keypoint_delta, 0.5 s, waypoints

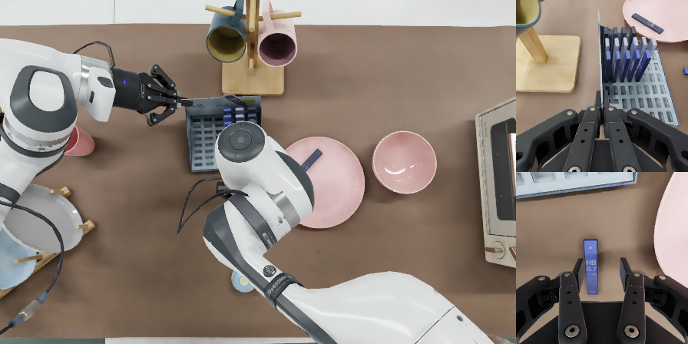R -20 811 31, 0 98 -19, 100 -1 -6, 45. L -158 725 241, 77 64 1, 2 0 -100, 3. Camera 854, 0 99 12, 100 0 0

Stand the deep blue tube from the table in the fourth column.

R490526523499495484490496484 L496502502498502503498502494
